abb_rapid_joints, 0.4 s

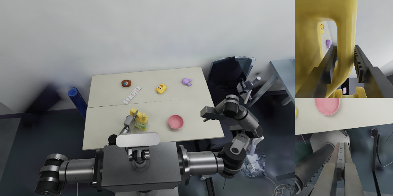R joints 161 -46 48 113 93 -114 -109, 310 -426 345, 5 23 -97, -12 -97 -23, 0. L joints -78 -113 128 -85 -74 -6 9, 476 36 203, 86 -51 -3, 3 0 100, 19. Camera -162 -32 1417, 53 -1 -85, -6 -100 -2
T_ROB_R: MoveAbsJ [160.6,-45.9,47.9,112.6,92.9,-113.5,-108.9], vmax, fine, tool0;
T_ROB_R: g_MoveTo 0.0;
T_ROB_L: MoveAbsJ [-77.7,-112.8,127.8,-85.1,-74.1,-6.0,8.7], vmax, fine, tool0;
T_ROB_L: g_MoveTo 19.3;

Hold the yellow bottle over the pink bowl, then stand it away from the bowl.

T_ROB_L: MoveAbsJ [-77.9,-111.3,136.7,-81.1,-63.6,-21.8,-3.1], vmax, fine, tool0;
T_ROB_L: g_MoveTo 0.0;
